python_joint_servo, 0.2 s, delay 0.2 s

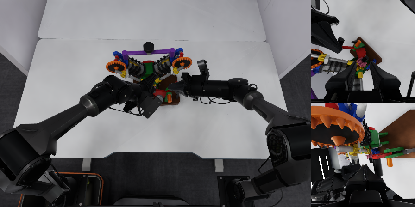R joints 11 101 -54 86 55 -37, 346 -65 185, 24 88 -41, -10 -39 -91, 0. L joints -38 98 -70 -6 37 100, 318 20 172, 35 -36 -86, -60 62 -51, 37. Camera -1 3 849, 39 -1 -92, 1 -100 2
right.servo_j([0.185, 1.770, -0.946, 1.500, 0.959, -0.650])
right.gripper.move(0.000)
left.servo_j([-0.658, 1.708, -1.228, -0.105, 0.653, 1.750])
left.gripper.move(0.037)

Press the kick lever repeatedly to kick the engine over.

right.servo_j([0.188, 1.809, -0.959, 1.510, 0.965, -0.662])
left.servo_j([-0.476, 1.545, -1.074, -0.430, 0.637, 1.816])
left.gripper.move(0.060)
